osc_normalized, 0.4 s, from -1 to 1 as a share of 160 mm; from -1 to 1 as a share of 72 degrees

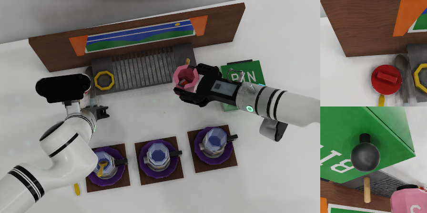R 465 -57 117, 53 68 -50, -78 62 2, 52. L 463 166 28, 45 -4 -89, -4 -100 2, 11. Camera 174 51 929, 29 -5 -96, -16 -99 0

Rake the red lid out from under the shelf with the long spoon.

[0.000, 0.000, 0.000, 0.000, 0.000, 0.000, 0.66, -0.033, 0.086, 0.012, 0.018, -0.001, 0.003, 1.00]
